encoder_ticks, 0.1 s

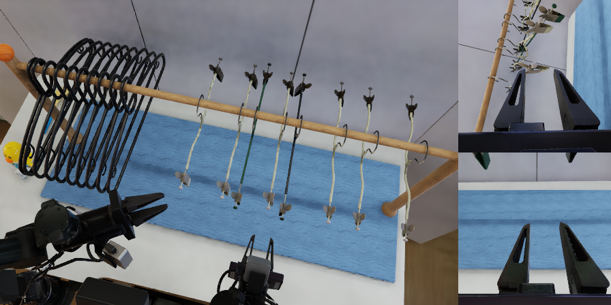R joints 67 67 -33 -3 -62 29, 214 -200 200, 97 0 -24, 1 -100 0, 34. L joints -54 80 -44 -34 -3 72, 224 18 288, 56 -83 -3, -27 -15 -95, 34. Camera 51 -167 982, 41 10 -91, 24 -97 0
2805,2811,1675,2018,1345,2374,34,1437,2960,1543,1663,2015,2868,34

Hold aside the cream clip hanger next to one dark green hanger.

2805,2811,1675,2018,1345,2374,34,1442,3038,1513,1595,1929,3018,35
